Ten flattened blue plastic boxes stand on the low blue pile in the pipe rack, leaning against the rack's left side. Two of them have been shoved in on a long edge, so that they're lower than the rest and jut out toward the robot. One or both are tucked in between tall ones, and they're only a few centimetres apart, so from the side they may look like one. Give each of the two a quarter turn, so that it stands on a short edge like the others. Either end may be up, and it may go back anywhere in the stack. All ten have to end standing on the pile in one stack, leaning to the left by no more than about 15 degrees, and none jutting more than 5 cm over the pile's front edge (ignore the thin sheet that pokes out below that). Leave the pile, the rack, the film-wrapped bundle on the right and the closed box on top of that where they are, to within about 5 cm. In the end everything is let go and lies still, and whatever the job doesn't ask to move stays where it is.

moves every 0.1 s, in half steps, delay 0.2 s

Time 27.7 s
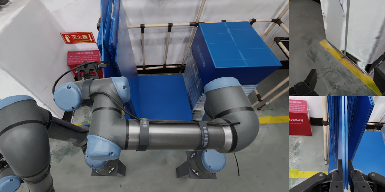C557 R453636361503571570599490505009 L299725298433552553563501578088

R493462577494500500492
R493464579
R494468575494500498492
R493474569496502499492
R494480559
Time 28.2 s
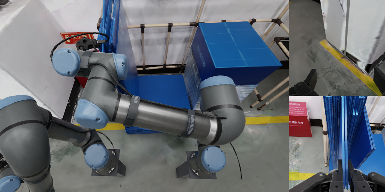C557 R451627379504574567599491505009 L299725298433552553563501578088

R494484550496500501492
R496488543
R496488538
R497488526
R496486515
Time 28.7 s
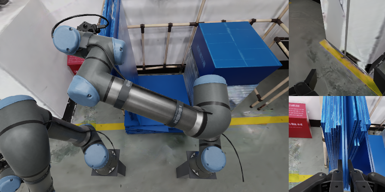C557 R450623391504576565599491505009 L299725298433552553563501578088

R497484503
R498484501
R498486499
R498488499
R498494493
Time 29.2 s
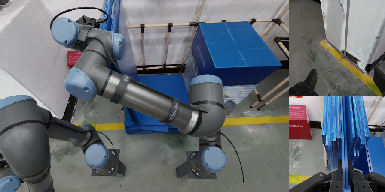C557 R450619394504576565599491505009 L299725298433552553563501578088

R499502487
R500506485498500499514
R499504487498500499508
R500502492498500499508
R499502496
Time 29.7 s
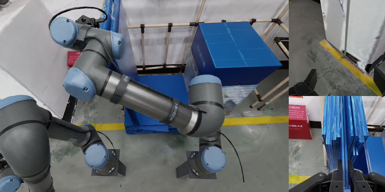C557 R450619393504576565599490505009 L299725298433552553563501578088

hold
hold
hold
R500492479
R501480461
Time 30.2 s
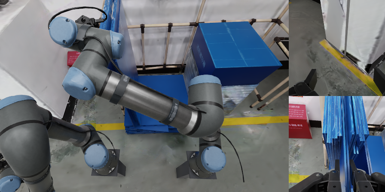C557 R450619393504576565599490505017 L299725298433552553563501578088

R501462423
R502452397
R503462376499500502517
R506478375499500502517
R506492402499500502523
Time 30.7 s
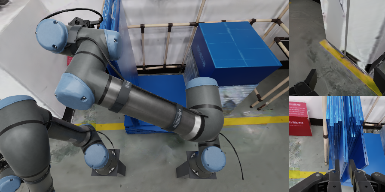C557 R450613378505576564599490505017 L299725298433552553563501578088

R506496427500500500511
R505498466500500500506
R502498484
hold
hold
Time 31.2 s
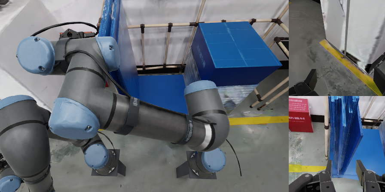C557 R450611360504576564599490505041 L299725298433552553563501578088

hold
hold
hold
hold
hold
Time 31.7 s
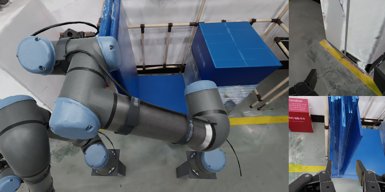C557 R450611360504576564599490505041 L299725298433552553563501578088

hold
hold
hold
hold
hold
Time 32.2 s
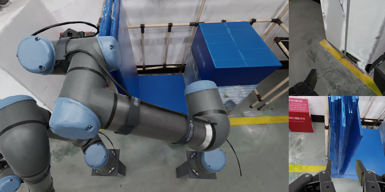C557 R450611360504576564599491505041 L299725298433552553563501578088

hold
hold
hold
hold
hold
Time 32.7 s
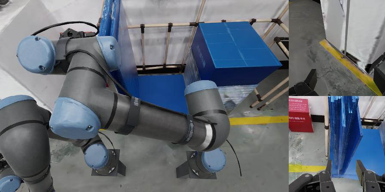C557 R450611360504576564599491505041 L299725298433552553563501578088

done
